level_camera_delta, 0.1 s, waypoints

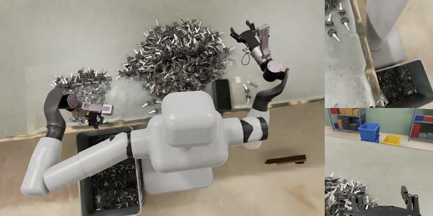R 349 1101 566, -39 24 89, 91 -2 41, 71. L -291 1256 170, 35 92 -18, -11 -15 -98, 22. Camera 1350, 0 98 18, 100 0 0

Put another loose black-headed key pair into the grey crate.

L465510455483491505489
